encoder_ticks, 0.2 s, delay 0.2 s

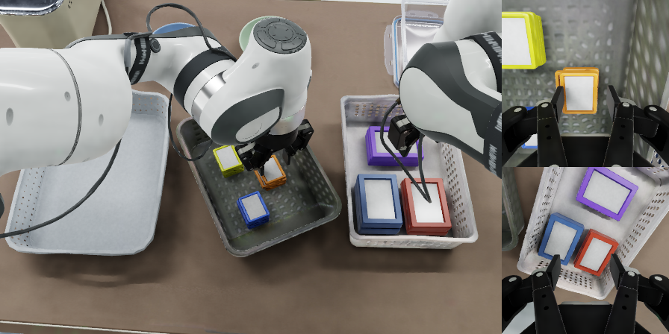R joints 0 -11 18 -129 5 118 -11, 452 -235 170, 0 -1 -100, 47 -88 0, 61. L joints -23 20 -24 -110 11 130 -77, 467 -2 42, 1 -1 -100, 47 -88 1, 51. Camera 11 -2 858, 48 4 -88, 8 -100 -1
2044,1918,2258,578,2101,3386,1922,61,1781,2281,1781,795,2170,3523,1172,51

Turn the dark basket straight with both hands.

2066,2008,2294,658,2096,3392,1985,56,1802,2185,1766,797,2114,3445,1213,57
